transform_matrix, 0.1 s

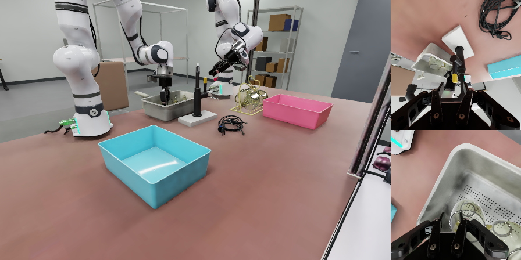R 70 -140 80, 14 -18 -97, -62 75 -23, 44. L 228 84 261, -42 -66 -62, 83 -55 2, 54. Camera 990 -823 429, -64 65 -40, 71 70 1
right matrix: -0.772 -0.619 0.143 0.070 -0.635 0.751 -0.179 -0.140 0.003 -0.229 -0.973 0.080; gripper: 0.044
left matrix: 0.357 0.834 -0.420 0.228 0.512 -0.551 -0.660 0.084 -0.782 0.021 -0.623 0.261; gripper: 0.054

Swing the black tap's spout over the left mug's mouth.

right matrix: -0.770 -0.620 0.147 0.071 -0.638 0.750 -0.177 -0.141 0.000 -0.230 -0.973 0.082
left matrix: 0.357 0.835 -0.419 0.228 0.512 -0.550 -0.660 0.084 -0.781 0.021 -0.624 0.261
